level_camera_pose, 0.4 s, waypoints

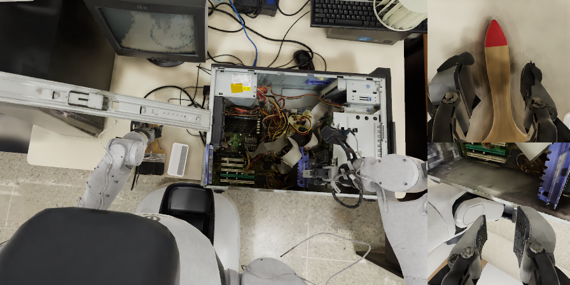R 282 751 8, -50 87 2, 86 50 -5, 27. L -230 1006 198, 16 85 50, 98 -10 -14, 44. Camera 1025, 1 99 13, 100 -1 0
R570688252450587502586550495027 L442751299516585550598490486044

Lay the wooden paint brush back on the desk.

R570688252450587502586550495026 L442750301516592537598488486045
